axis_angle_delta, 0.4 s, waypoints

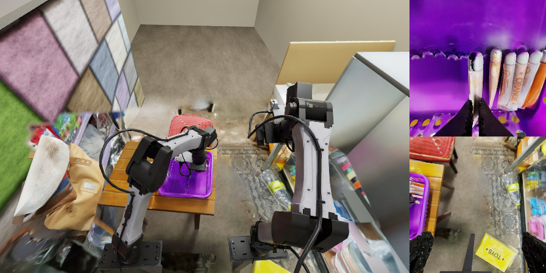R 276 -275 308, 43 0 -90, -1 -100 -1, 94. L 326 -23 28, -2 0 -100, 98 -19 -2, 7. Camera -125 -19 810, 64 -4 -76, -5 -100 1

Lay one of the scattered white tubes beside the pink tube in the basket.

right position: 0.0 0.0 0.0
left position: 0.2 -0.2 -0.6; rotation: 0.53 -0.64 0.55 1.0; gripper: 0.1
